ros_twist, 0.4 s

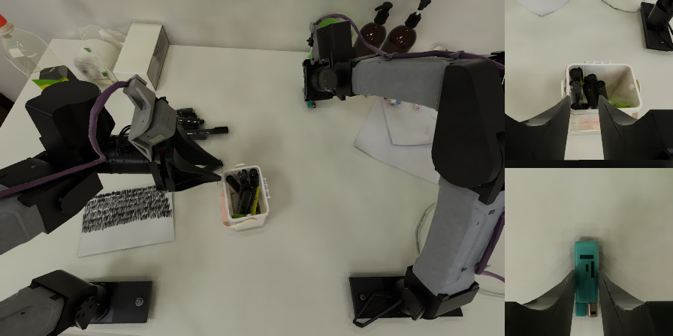R 517 -176 20, 66 7 -75, 11 -99 0, 22. L 216 61 187, 5 -98 -19, -99 -7 13, 28. Camera 53 0 564, 39 -1 -92, -2 -100 1

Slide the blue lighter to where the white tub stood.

right_twist: {linear: {x: -0.107, y: 0.076, z: -0.003}, angular: {x: 0.00, y: 0.00, z: 0.00}}
right_gripper: {position: 0.000}
left_twist: {linear: {x: -0.015, y: 0.088, z: 0.079}, angular: {x: 0.00, y: 0.02, z: 0.00}}
left_gripper: {position: 0.027}
